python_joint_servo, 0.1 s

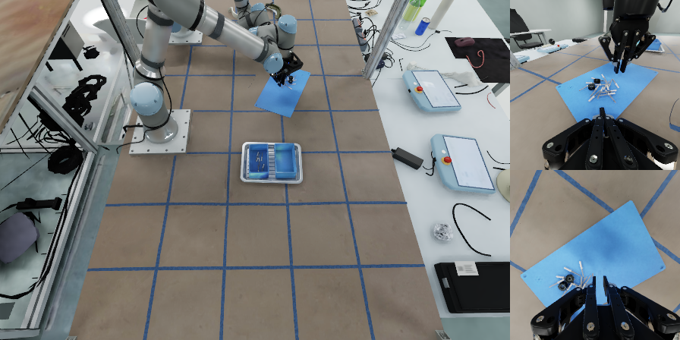R joints 103 -64 102 -129 -90 68, 556 -104 45, 0 0 -100, -82 -57 0, 18. L joints -90 -131 -125 19 41 50, 554 42 16, 36 -75 -56, -90 -43 0, 0. Camera 419 -1112 993, 0 48 -88, 100 -1 0
right.servo_j([1.802, -1.118, 1.772, -2.248, -1.568, 1.195])
right.gripper.move(0.018)
left.servo_j([-1.570, -2.286, -2.184, 0.324, 0.718, 0.868])
left.gripper.move(0.000)

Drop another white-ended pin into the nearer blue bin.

right.servo_j([1.866, -1.086, 1.736, -2.235, -1.569, 1.214])
